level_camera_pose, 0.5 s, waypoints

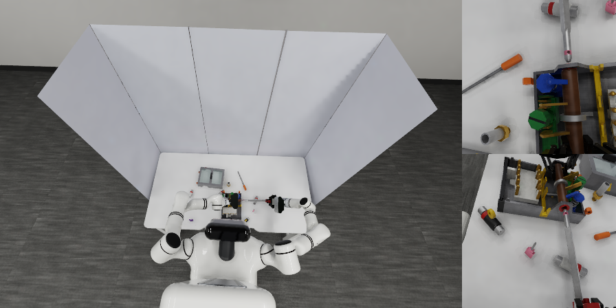R 281 1418 438, -50 81 31, 3 -34 94, 15. L -5 1449 454, 18 92 35, -2 36 -93, 21. Camera 1504, 1 87 50, 100 -1 0
R570854359450581531503466594015 L499862364518592535498536407021

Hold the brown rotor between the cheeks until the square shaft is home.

R568855359450581531503466594000 L499862363518592536498536407009
